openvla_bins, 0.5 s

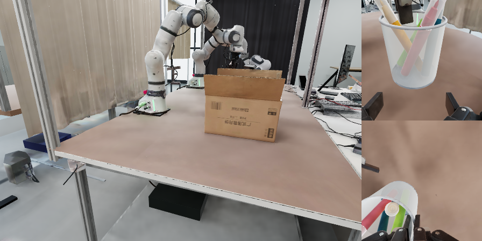R 412 -376 1660, -6 92 39, -63 27 -73, 8. L 492 -313 1747, -82 54 -21, -43 -33 84, 88. Camera 413, 1 -95 -33

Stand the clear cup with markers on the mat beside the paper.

128 128 129 128 128 129 0 128 128 128 129 129 129 254
